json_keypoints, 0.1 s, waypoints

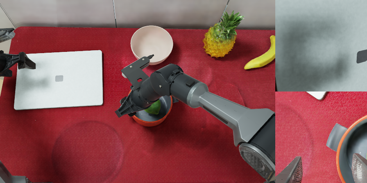R 271 33 141, 5 40 -91, 63 -72 -29, 51. L 418 405 71, 18 -43 -88, 5 -89 44, 100. Camera -10 11 961, 37 0 -93, 1 -100 0
{"right": {"points": [265.6, -15.5, 250.6, 248.8, 58.6, 151.2, 293.9, 7.2, 130.8]}, "left": {"points": [396.3, 457.0, 177.4, 420.6, 351.8, 97.9, 414.9, 458.9, 44.6]}}

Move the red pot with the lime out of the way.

{"right": {"points": [243.0, -27.8, 245.3, 232.8, 33.8, 137.8, 279.5, -9.9, 127.8]}, "left": {"points": [396.9, 456.7, 177.7, 421.0, 352.4, 97.0, 415.9, 460.2, 45.0]}}
